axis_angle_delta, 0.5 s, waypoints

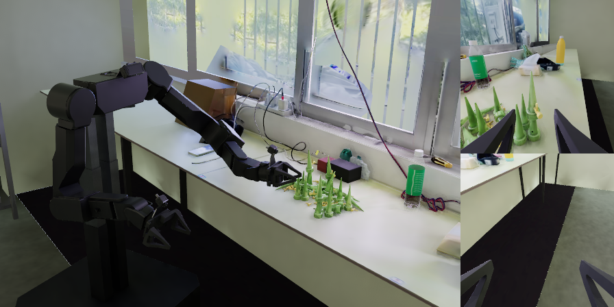R 560 -229 47, 94 0 -34, 0 -100 -2, 99. L 750 211 136, 100 0 7, 0 -100 -1, 43. Base. Camera 1425 -1320 829, -49 80 -34, 85 53 0

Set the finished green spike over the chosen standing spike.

right position: 0.0 0.0 0.0
left position: -0.8 -0.1 -0.1; rotation: -0.72 -0.64 -0.27 0.7; gripper: 4.4
base: 0.0 0.0 0.0
